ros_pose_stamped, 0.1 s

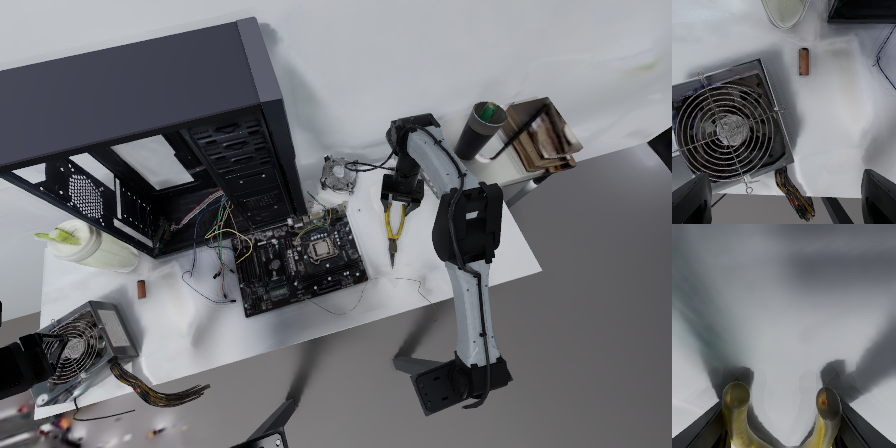R 421 -272 14, -29 16 -94, -49 -87 0, 52. L 299 434 251, 46 -1 -89, 0 -100 1, 74. Camera 149 -10 771, 35 -12 -93, -33 -95 0
right_pose: {position: {x: 0.4212, y: -0.2722, z: 0.0142}, orientation: {x: -0.953, y: 0.251, z: 0.164, w: 0.043}}
right_gripper: {position: 0.0518}
left_pose: {position: {x: 0.2994, y: 0.4345, z: 0.2506}, orientation: {x: 0.972, y: 0.003, z: 0.236, w: 0.004}}
left_gripper: {position: 0.0741}

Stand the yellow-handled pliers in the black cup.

right_pose: {position: {x: 0.4168, y: -0.2715, z: 0.0088}, orientation: {x: -0.953, y: 0.246, z: 0.173, w: 0.044}}
right_gripper: {position: 0.0376}
left_pose: {position: {x: 0.2994, y: 0.4342, z: 0.2507}, orientation: {x: 0.972, y: 0.003, z: 0.237, w: 0.004}}
left_gripper: {position: 0.0742}
